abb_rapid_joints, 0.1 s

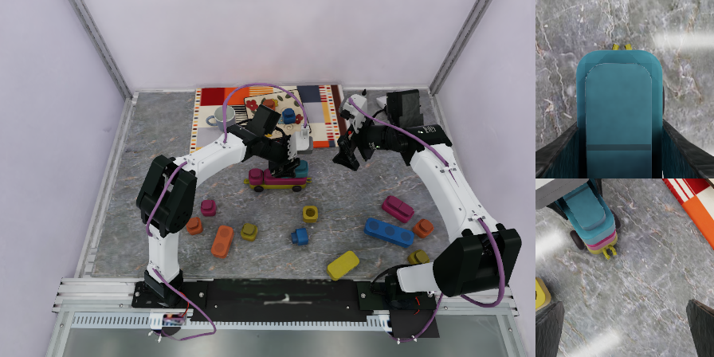R joints 9 80 74 -42 -39 -34, 328 -158 231, 41 71 -57, 86 -50 0, 74. L joints -35 113 87 -27 37 43, 348 -38 98, 4 -76 -65, -100 -1 -4, 41. Camera -167 8 951, 49 3 -87, 1 -100 -3
T_ROB_R: MoveAbsJ [8.9,79.7,74.0,-42.0,-38.6,-34.4], vmax, fine, tool0;
T_ROB_R: g_MoveTo 73.7;
T_ROB_L: MoveAbsJ [-34.8,113.4,86.9,-27.3,37.1,43.3], vmax, fine, tool0;
T_ROB_L: g_MoveTo 41.5;

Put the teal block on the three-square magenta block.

T_ROB_R: g_MoveTo 74.2;
T_ROB_L: MoveAbsJ [-34.6,115.9,87.1,-27.2,37.0,42.8], vmax, fine, tool0;
T_ROB_L: g_MoveTo 24.0;
